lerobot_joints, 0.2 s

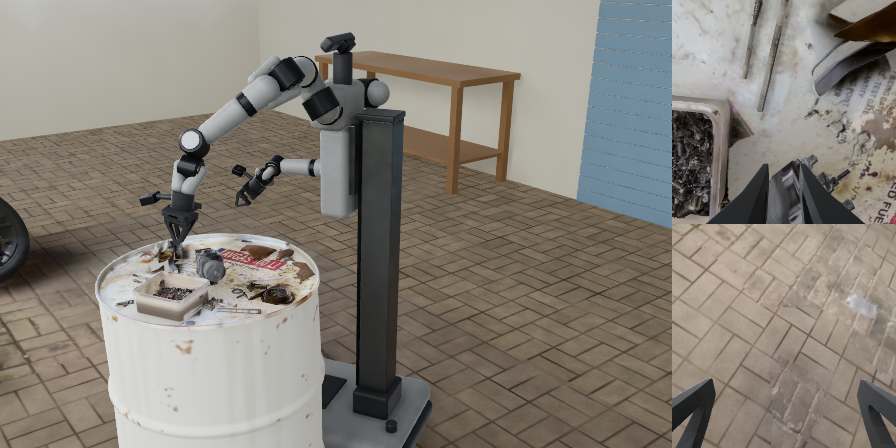R joints 6 15 1 -97 -1 41 1, 579 -295 -87, 71 -17 -68, -1 -97 24, 89. L joints -58 104 -80 -82 70 37 -32, 219 619 123, 17 3 -98, 16 -99 0, 18. Torso joints 680. Base. Camera -841 2036 794, 38 -86 -34, -92 -40 0
{"right_j1.pos": 6.5, "right_j2.pos": 14.9, "right_j3.pos": 0.7, "right_j4.pos": -97.0, "right_j5.pos": -0.6, "right_j6.pos": 40.9, "right_j7.pos": 1.1, "right_grip.pos": 99, "left_j1.pos": -58.1, "left_j2.pos": 104.1, "left_j3.pos": -79.5, "left_j4.pos": -82.3, "left_j5.pos": 70.5, "left_j6.pos": 36.7, "left_j7.pos": -31.6, "left_grip.pos": 20, "t1.pos": 680.0, "forward.pos": 0.0, "left.pos": 0.0, "turn_left.pos": 0.0}

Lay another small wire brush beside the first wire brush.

{"right_j1.pos": 6.5, "right_j2.pos": 14.9, "right_j3.pos": 0.7, "right_j4.pos": -97.0, "right_j5.pos": -0.6, "right_j6.pos": 40.9, "right_j7.pos": 1.1, "right_grip.pos": 99, "left_j1.pos": -54.8, "left_j2.pos": 99.3, "left_j3.pos": -76.9, "left_j4.pos": -76.1, "left_j5.pos": 67.0, "left_j6.pos": 33.1, "left_j7.pos": -35.8, "left_grip.pos": 22, "t1.pos": 680.0, "forward.pos": -0.1, "left.pos": -0.1, "turn_left.pos": 0.0}
